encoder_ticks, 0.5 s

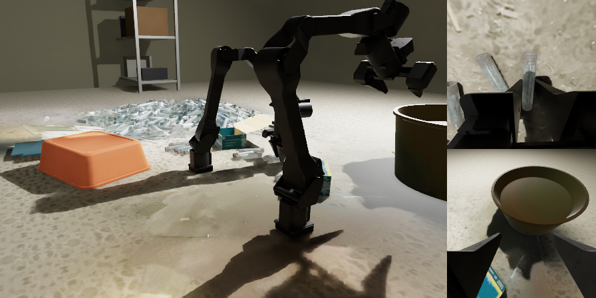R joints 1 70 74 -45 0 0, 351 -222 289, 76 1 -65, 2 -100 0, 86. L joints -13 103 61 -48 -1 -4, 290 162 15, 0 1 -100, -16 -99 -1, 17. Camera -483 -732 389, 49 82 -28, 86 -51 0
2059,2844,2896,1535,2048,2051,86,1896,3219,2737,1502,2042,2002,17

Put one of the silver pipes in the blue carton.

2059,2844,2896,1535,2048,2051,86,1987,3095,2760,1358,2033,2092,11
